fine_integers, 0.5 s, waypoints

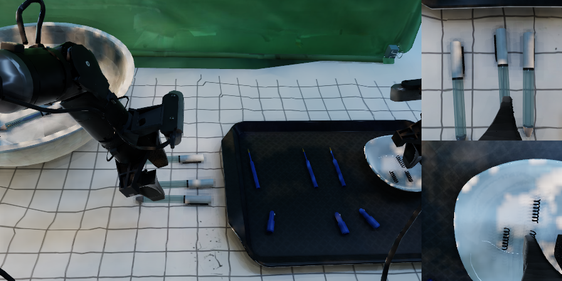R 403 -333 51, 8 -1 -100, 16 -99 3, 21. L 340 113 68, 1 -42 -91, -100 -2 0, 54. Camera 9 48 518, 67 -3 -74, -1 -100 3
40261,-33254,5087,31098,2492,1297,2125,34035,11334,6805,20049,-19690,4373,5441

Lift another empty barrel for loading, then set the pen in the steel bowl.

40140,-33496,4086,31363,2090,1133,1998,33960,11243,4960,19811,-19809,3851,5574
